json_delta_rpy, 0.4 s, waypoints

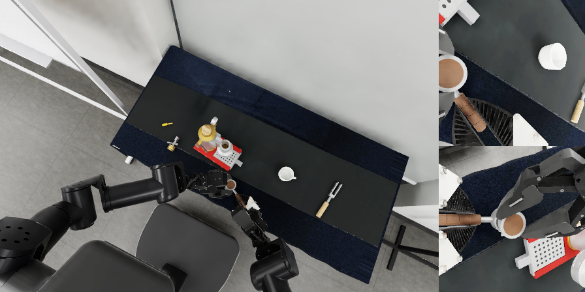R 359 -131 26, 38 40 -83, 88 -43 19, 18. L 390 -70 63, 32 -58 -75, -87 -49 0, 47. Camera 273 -83 1174, 22 12 -97, 45 -89 -1

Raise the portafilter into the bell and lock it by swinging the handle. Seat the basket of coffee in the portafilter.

{"right": {"rotation": {"roll": 0.0, "pitch": -0.1, "yaw": -0.7}, "grip": 0.00}, "left": {"position": {"x": 0.9, "y": 2.7, "z": -8.0}, "rotation": {"roll": 0.2, "pitch": 0.6, "yaw": -0.8}, "grip": 0.02}}
